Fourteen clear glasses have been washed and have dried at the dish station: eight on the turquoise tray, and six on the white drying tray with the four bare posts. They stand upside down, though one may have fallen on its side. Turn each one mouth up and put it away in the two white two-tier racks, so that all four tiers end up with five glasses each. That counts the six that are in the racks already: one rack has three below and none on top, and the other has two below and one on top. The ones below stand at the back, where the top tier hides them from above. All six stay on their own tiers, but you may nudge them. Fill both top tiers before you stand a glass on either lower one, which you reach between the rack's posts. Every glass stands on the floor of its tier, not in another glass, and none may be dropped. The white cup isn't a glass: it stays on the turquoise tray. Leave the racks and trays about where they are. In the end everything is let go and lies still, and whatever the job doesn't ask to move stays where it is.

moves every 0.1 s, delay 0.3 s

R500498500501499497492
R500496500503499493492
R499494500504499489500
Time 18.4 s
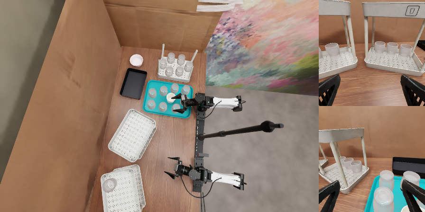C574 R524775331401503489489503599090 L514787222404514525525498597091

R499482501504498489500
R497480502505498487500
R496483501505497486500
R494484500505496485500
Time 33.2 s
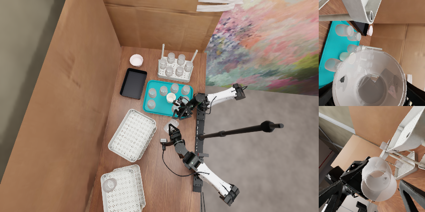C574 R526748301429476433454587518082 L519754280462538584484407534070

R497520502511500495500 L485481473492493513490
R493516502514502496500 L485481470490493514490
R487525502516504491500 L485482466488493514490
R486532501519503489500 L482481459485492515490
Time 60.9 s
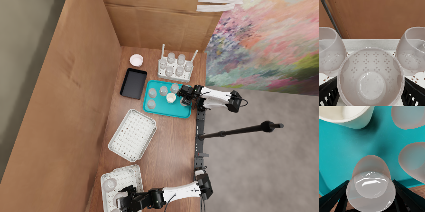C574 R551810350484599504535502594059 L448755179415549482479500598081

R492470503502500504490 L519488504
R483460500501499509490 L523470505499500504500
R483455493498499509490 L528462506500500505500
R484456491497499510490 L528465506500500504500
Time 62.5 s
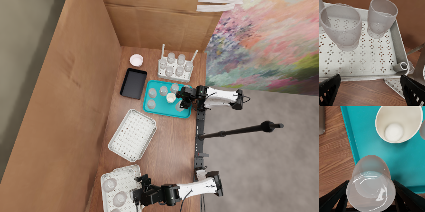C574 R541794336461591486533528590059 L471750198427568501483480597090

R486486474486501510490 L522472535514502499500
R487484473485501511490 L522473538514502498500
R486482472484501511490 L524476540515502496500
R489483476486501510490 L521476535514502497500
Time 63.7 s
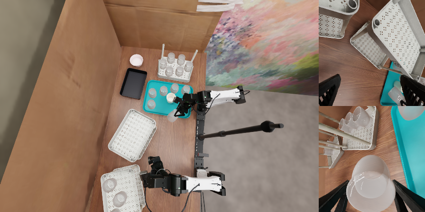C574 R528785316432561460519568571059 L492745229453581536479450584090

R491475486488502510490 L518483534513502491500
R493474487488503509490 L520483535514502490500
R491471486486503510490 L523482538515503489500
R493473488488502510490 L520483532513503491500
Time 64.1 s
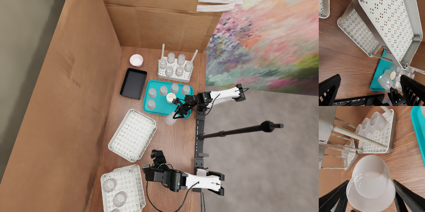C574 R524778310426547452510579561059 L498744239465581547474444579090

R494471489487503510490 L522482533514503490500
R494469488486503511490 L525481535514503487500
R495471491488502509490 L522482530512502489500
R494471492488503509490 L522481530513502488500
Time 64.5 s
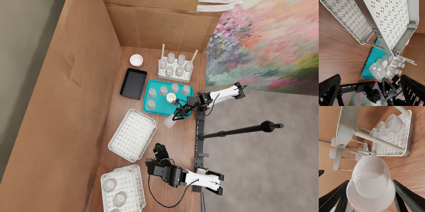C574 R522772305421533447502586550059 L503742248477579557470438573090

R492470492487504510490 L524482530514502487500
R493474493490503508490 L521483525512503489500
R494478497491504506490 L520485524511502490500
R495478498491504507490 L518488523510502491500
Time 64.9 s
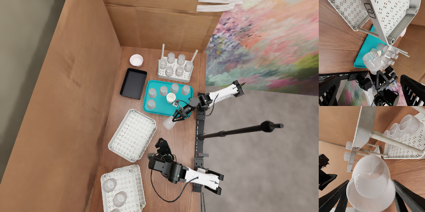C574 R521765301419517444493592538059 L509740256489575566463435567090

R497475497491503508490 L518490523509502491500
R497478498492503507490 L517492519508502491500
R497484500494503505490 L514492514506501493500
R498485500495503504490 L511494512504501496500
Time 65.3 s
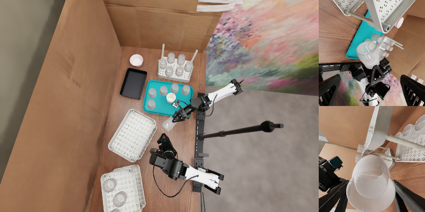C574 R519759298417505444486595528059 L514738263497569573458433562090

R499484500495503504490 L508497511503501498500
R499482499494502505490 L507499511
R499482499494502506490 L507499510
R499483499494502505490 L508498509
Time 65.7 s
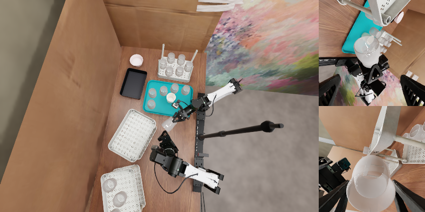C574 R519756297416499445483596523059 L515738266502566576455433559090

R500485499495502504490 L508497508
R499487501496502504490 L508495506
R499489502497502503490 L508494503
R499491502498502503490 L507493502
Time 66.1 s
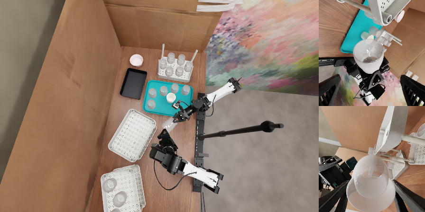C574 R519753296417493445480596517059 L515740269503565576455433559090

R499491502499502503490 L507493501
R499490502499502503490 L507492501
R499490502499501503490 L507492501
R499490501499501503490 L506493501
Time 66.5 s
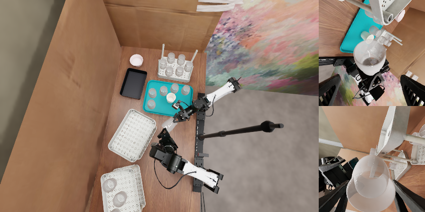C574 R519753296416491446480597515059 L515740270504565576454434559090

R500491501 L504494500
R500493501 L502497500
R500493500
R500493500
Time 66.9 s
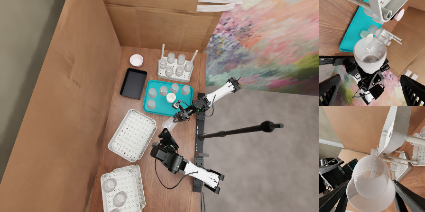C574 R519752296416490447479597515059 L517739270504564577454433558090

R500493500
R501493500
R501493500
R501493500
R500494500
R500497500
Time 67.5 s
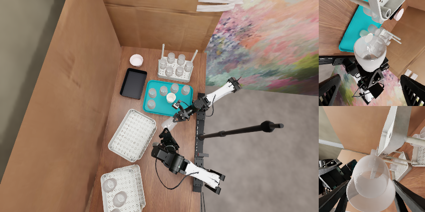C574 R519752296416490447479596515059 L517738270503564577455433558090

hold
hold
hold
L499507509502502498500
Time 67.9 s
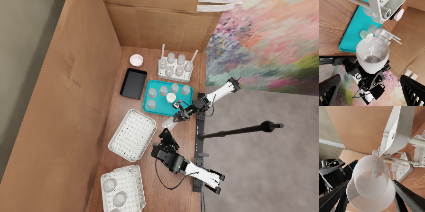C574 R519751296416488447477596515059 L517738270503564577455433558090

L498515517503504495500
L499524522501503494500
L499529523499502494500
L500530524498500494500
L500530523498499494500
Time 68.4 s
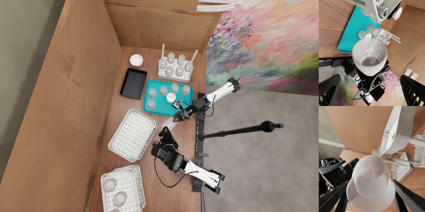C574 R519750296416488447477596515059 L516740273503563578457430558090

L500527520497498494500
L501524516497498495500
L500516509497498496500
L500511503498498496500
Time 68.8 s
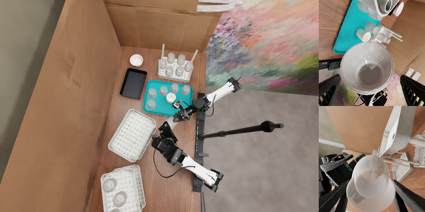C574 R519750296416488447477596515059 L517746282506561579459430558090

L498508500498498497488
L498508500498499498488
L498508500498499498493
L499508500
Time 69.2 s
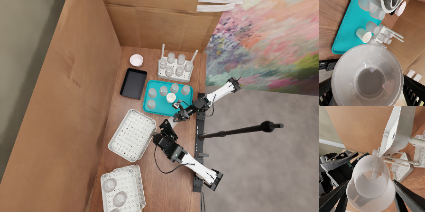C574 R519750296416488447477596515059 L518748285506562578457431558087

L499507500
L499507500
L499507500499500498474
L499506500499500498474
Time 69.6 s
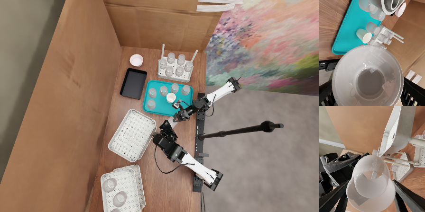C574 R519750296416488447477596515059 L517748285506562578457431558079

L499505501499500499483
L499505501500500499483
L499505501500500499483
R501500500500500500524 L499504500
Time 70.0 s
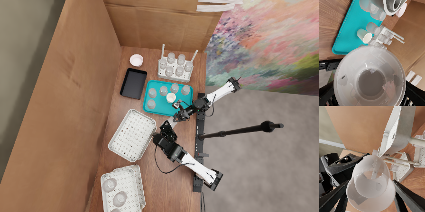C574 R519750296416488448477596515059 L517749285506562578456431558070

R501498499500499500524 L500503500
R501499500500500500516
L502494500
L502494500
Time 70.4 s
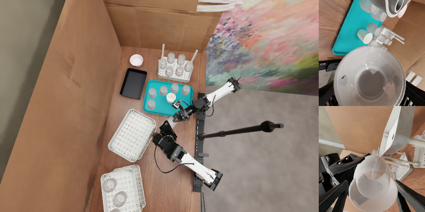C574 R519750296416488448477596515074 L517750285506563577455432558070

L501494500
R507502504 L493488495503501502490
R514503508 L485482489504501503490
R520505512 L480481477501500508490
R522510514501499499500 L475482467497498515490
R517515511 L479486469495498517490
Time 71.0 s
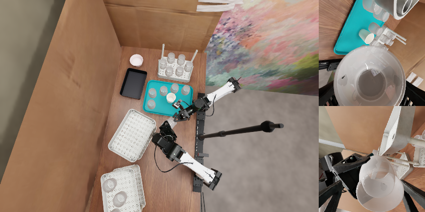C574 R520750297416488448477596515082 L517751284508563577454434559070

R507520512507500494500 L483483468495499520490
R499524515513503491500 L488480464494500522490
R498516512511502494500 L491477469496500520490
R497515510512501494500 L492474466495501522490
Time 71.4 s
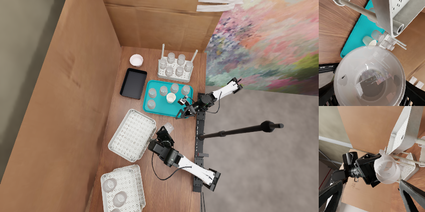C574 R529745302417483447472595513082 L512751275502568573455435561070

R491530511515502487500 L493474462493501523490
R491531508513502487500 L493476469495501520490
R492530511513501487500 L492476467493501521490
R494532516513502485500 L493477463492501521490
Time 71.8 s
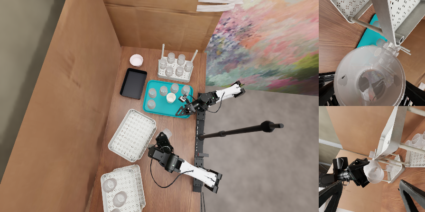C574 R528749307413496450482595524082 L509751265494574567461436567070

R495527513511502488500 L494478468493500519490
R497527512511501488500 L493477466492501520490
R498530517512502485500 L494478462490501520490
R497527515510502487500 L494479467492501518490
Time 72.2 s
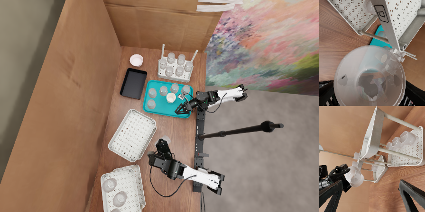C574 R527756313412515455497593537082 L507750254484578560468438572070

R499526516510501487500 L494477465490501520490
R502529519510501485500 L495477462489501520490
R501525517508501487500 L495478467490501518490
R503525517509501487500 L494478464489501518490
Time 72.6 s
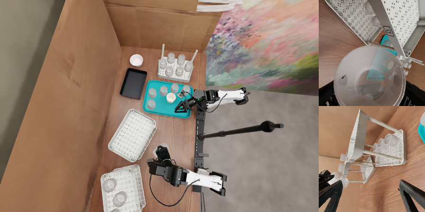C574 R526762318413530461510588546082 L505750244474581553474442577070

R506526521509501484500 L494478461488501519490
R504524519508501486500 L495478466489501517490
R505523520509501487500 L494477465488501518490
R509524522509501485500 L492477462487502519490
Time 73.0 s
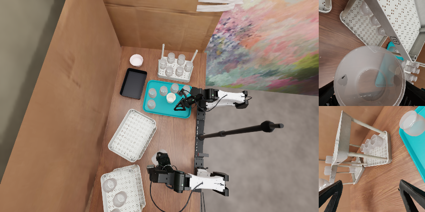C574 R528768324417545468525582552082 L503749234465582545480447582070

R508521520508501487500 L492478465488501517490
R509521525510502486500 L493479463487501517490
R513523530511503483500 L494481461486502517490
R511521527510503485500 L495482466487501516490
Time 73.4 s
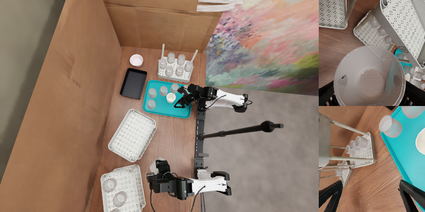C574 R530772332423559476538573557082 L501747222456582536484453587070

R513521529511502485500 L497484465486502515490
R518521532512502483500 L497487462486502514490
R516519528510501484500 L498488466487501511490
R518519530510500483500 L498486467487502512490
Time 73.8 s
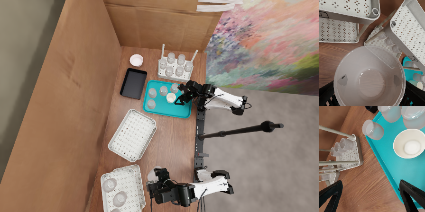C574 R533776339431571484550562561082 L498745211446579527488461591070

R523519533511501481500 L497483464486503514490
R520517527509500484500 L498484470488503513490
R523516528509499483500 L499483473488504513490
R528517531509500480500 L498480472487505515490
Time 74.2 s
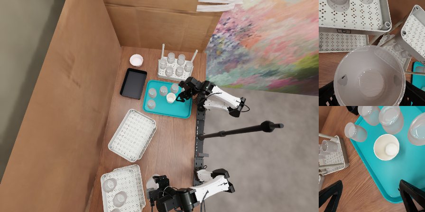C574 R538779348442581493560548564082 L496744200438576518490470595070

R524514527507500483500 L499480476489504513490
R526516527507500481500 L500482475488504512490
R531518528506500479500 L498482471486504512490
R529517524504500481500 L498483475488503511490
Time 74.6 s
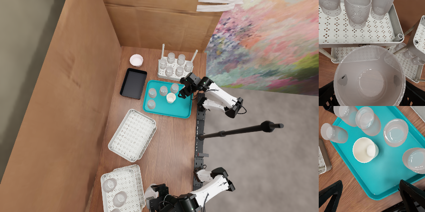C574 R543782357456590502568532566082 L494743188430571509492479598070

R527518522504500482500 L497486477489503509490
R525518520503500483500 L494488480490503508490
R525519519502501484500 L493489479490502507490
R523518516501501485500 L493492481492502505490
